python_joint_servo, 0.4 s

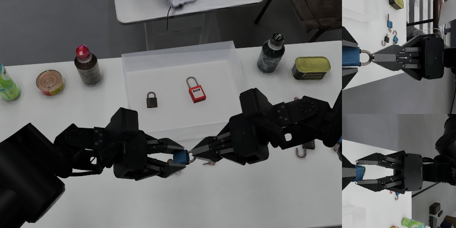R joints -45 -56 61 -118 -44 27 39, 387 -32 256, 2 84 -54, 100 -2 0, 0. L joints -28 47 -45 -111 32 23 -49, 388 18 233, -2 -90 -44, -100 3 0, 30. Camera 142 55 870, 48 -5 -88, -11 -99 0
right.servo_j([-0.792, -0.980, 1.066, -2.059, -0.769, 0.479, 0.685])
right.gripper.move(0.000)
left.servo_j([-0.485, 0.828, -0.788, -1.946, 0.558, 0.404, -0.855])
left.gripper.move(0.030)

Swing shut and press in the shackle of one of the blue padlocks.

right.servo_j([-0.786, -1.001, 1.065, -2.058, -0.773, 0.464, 0.698])
left.servo_j([-0.484, 0.828, -0.789, -1.949, 0.560, 0.398, -0.855])
left.gripper.move(0.018)
